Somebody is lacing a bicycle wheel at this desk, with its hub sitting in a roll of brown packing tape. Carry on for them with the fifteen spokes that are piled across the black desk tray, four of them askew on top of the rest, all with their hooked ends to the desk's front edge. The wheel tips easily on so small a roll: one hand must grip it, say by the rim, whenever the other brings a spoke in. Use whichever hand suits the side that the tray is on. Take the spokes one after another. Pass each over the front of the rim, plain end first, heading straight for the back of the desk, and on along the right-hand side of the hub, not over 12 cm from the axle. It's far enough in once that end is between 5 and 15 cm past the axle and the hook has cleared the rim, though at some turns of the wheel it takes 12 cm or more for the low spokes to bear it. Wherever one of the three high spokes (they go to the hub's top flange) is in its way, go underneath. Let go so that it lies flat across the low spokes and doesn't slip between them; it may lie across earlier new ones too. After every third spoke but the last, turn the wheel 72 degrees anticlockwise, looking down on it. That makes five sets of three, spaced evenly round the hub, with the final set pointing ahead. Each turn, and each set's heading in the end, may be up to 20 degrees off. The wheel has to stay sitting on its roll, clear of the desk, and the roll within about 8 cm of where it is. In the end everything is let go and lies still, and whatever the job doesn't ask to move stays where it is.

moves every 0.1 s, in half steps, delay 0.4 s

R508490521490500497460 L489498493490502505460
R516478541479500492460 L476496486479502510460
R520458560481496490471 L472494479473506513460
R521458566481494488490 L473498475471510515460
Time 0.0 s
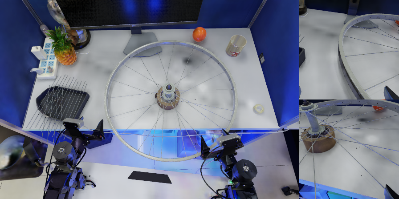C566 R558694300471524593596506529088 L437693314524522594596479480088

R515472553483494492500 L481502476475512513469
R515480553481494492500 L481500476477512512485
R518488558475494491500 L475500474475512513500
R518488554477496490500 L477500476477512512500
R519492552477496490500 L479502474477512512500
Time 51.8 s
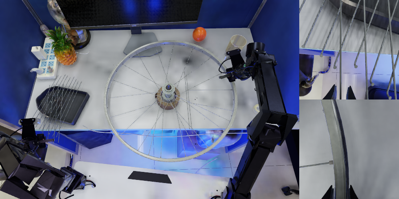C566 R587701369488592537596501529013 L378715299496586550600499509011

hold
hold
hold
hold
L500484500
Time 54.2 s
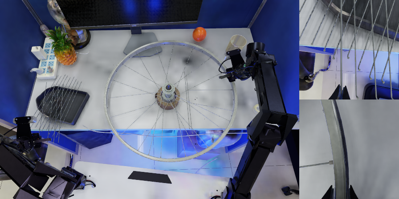C566 R587701369488592537596501529013 L381704297496586550600500509001

L574484496497498492500
L550492495495496492500
L549492491495496492500
L559488492495498494500
L570484493497498492500
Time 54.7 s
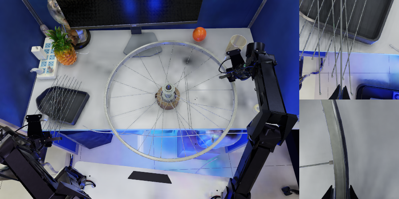C566 R587701369488592537596501529013 L396699298501585552600496505001

L546492493495494494500
L543490491495492494500
L553484490498494496500
L565478491497494494500
L540484494498492496500
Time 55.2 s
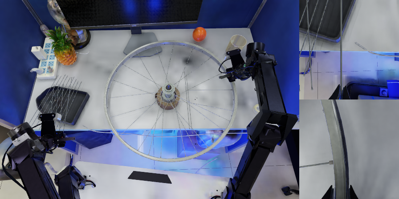C566 R587701369488592537596501529013 L411695298507585552600491502001

L537486492498488496500
L549482491500490496500
L559476490499490494500
L536484494500486496500
L536484494502486496500
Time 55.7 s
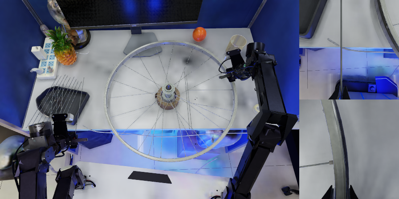C566 R587701369488592537596501529013 L425692295512586550599486501001

L547482489502490496500
L559476488501490494500
L536482496504486496500
L535482492503486494500
L547480485503490494500
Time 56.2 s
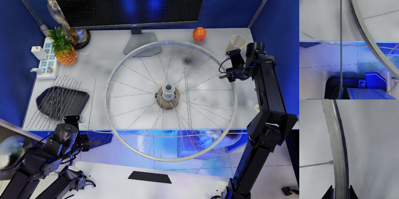C566 R587701369488592537596501529013 L439688292517586548598482499001

L560478482503490492500
L537484492505488493500
L537482488505490493500
L548480477505492491500
L557478472505492489500
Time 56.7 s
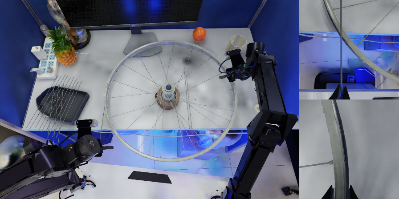C566 R587701369488592537596501529013 L453684286521586546597477499001

L537484484505492493500
L538484482505492491500
L547484473505494491500
L557484466505494489500
L538486480505492491500
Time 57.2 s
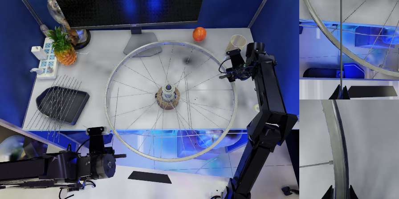C566 R587701369488592537596501529013 L465681279525586545596472501001

L540486478507492489500
L551488471507494487500
L558490462505496487500
L544490477505494487500
L544492477507494487500
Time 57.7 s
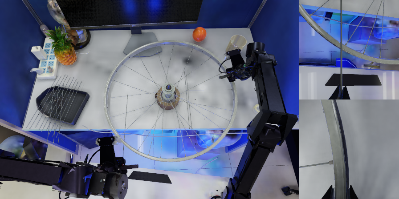C566 R587701369488592537596501529013 L476679270528585544595467502001

L551492469507496487500
L562494459507496487500
L544492475507496489500
L544496475507494487500
L551496467507496487500
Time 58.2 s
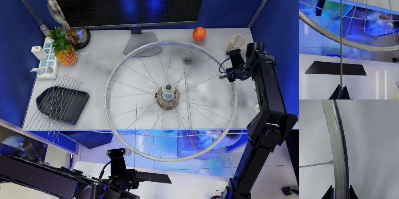C566 R587701369488592537596501529013 L488679259534583544592462502001

L560500458507496485500
L543496473507496487500
L543498473507496487500
L551500465507496487500
L558504456507496485500
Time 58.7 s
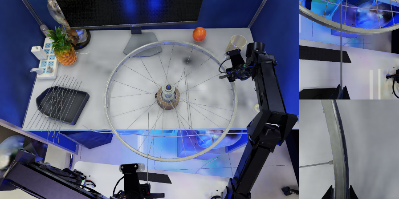C566 R587701369488592537596501529013 L498680250537582544590457502001

L541498472507496487500
L541498472507496487500
L549502465507496487500
L556510456507496487500
L541502472507496489500
